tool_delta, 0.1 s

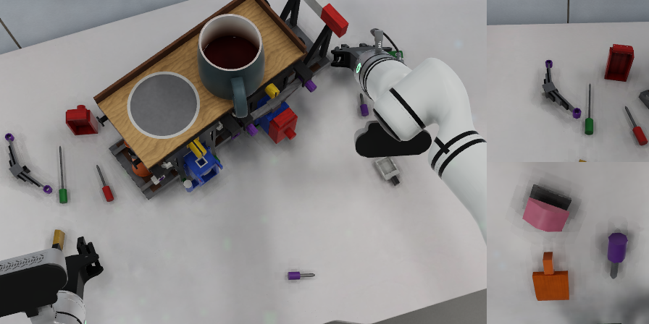R 173 895 462, -3 79 61, -100 0 -5, 22. L -237 859 142, -18 75 64, 96 0 27, 28. Camera 922, 0 96 30, 100 0 0

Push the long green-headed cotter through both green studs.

R502501506499500500499 L500500500500500500501
